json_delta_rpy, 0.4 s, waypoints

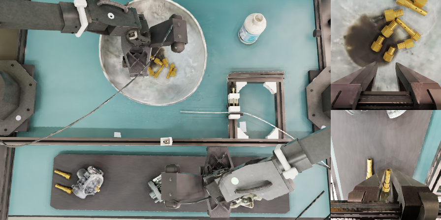R -200 -105 49, 1 -2 -100, 100 1 1, 6. L 115 85 38, 1 -3 -100, -100 -8 -1, 27. Camera -164 11 793, 18 1 -98, 2 -100 0

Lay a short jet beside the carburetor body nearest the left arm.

{"right": {"position": {"x": 1.1, "y": -1.0, "z": -14.2}, "rotation": {"roll": -0.2, "pitch": 0.1, "yaw": 0.1}, "grip": 0.00}, "left": {"position": {"x": -3.5, "y": 0.2, "z": -21.1}, "rotation": {"roll": 1.0, "pitch": 0.5, "yaw": 0.2}, "grip": 0.42}}
